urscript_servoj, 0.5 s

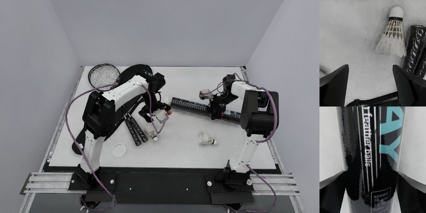R joints -7 112 75 -48 -26 -77, 366 -296 29, 11 42 -90, 97 -25 0, 68. L joints -38 122 106 -79 24 105, 297 33 95, -30 -27 -91, -62 78 -3, 71. Camera -163 -7 854, 57 1 -82, 1 -100 -1
servoj([-0.1232, 1.9612, 1.3158, -0.8417, -0.4477, -1.3466]) # right
rq_move(54) # right
servoj([-0.6553, 2.1331, 1.8542, -1.3779, 0.4221, 1.8341]) # left
rq_move(44) # left

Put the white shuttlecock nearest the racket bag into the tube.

rq_move(137) # right
servoj([-0.6997, 2.0667, 1.7939, -1.4525, 0.3674, 1.8898]) # left
rq_move(30) # left
